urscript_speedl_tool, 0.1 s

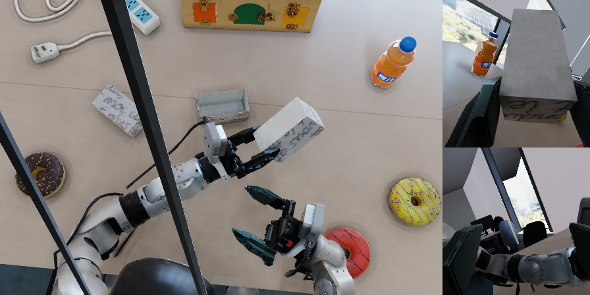R 37 686 105, -80 -42 42, 27 38 88, 75. L 85 754 242, 90 -20 39, 28 -41 -87, 52. Camera 917, 0 96 29, 100 0 0

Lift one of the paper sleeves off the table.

speedl(in_tool([0.008, 0.015, 0.017, -0.02, -0.01, 0.12]), a=5) # right
rq_move(26) # right
speedl(in_tool([0.084, 0.044, -0.092, -0.20, 0.44, -0.37]), a=5) # left
rq_move(105) # left
